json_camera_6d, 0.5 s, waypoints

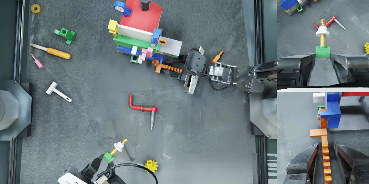R 101 -89 700, -85 -20 49, 27 -96 7, 27. L -83 177 513, 24 -47 85, 69 70 20, 25. Camera 719, -1 -8 -100
{"right": {"position": [0.101, -0.089, 0.700], "rotation": [-0.458, -0.186, -0.869, 0.267, -0.962, 0.065], "gripper": 0.027}, "left": {"position": [-0.083, 0.177, 0.513], "rotation": [0.689, -0.537, -0.487, 0.686, 0.701, 0.196], "gripper": 0.025}}

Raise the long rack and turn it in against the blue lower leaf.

{"right": {"position": [0.100, -0.087, 0.701], "rotation": [-0.463, -0.180, -0.868, 0.254, -0.965, 0.064], "gripper": 0.020}, "left": {"position": [-0.083, 0.177, 0.513], "rotation": [0.689, -0.537, -0.487, 0.686, 0.701, 0.195], "gripper": 0.000}}
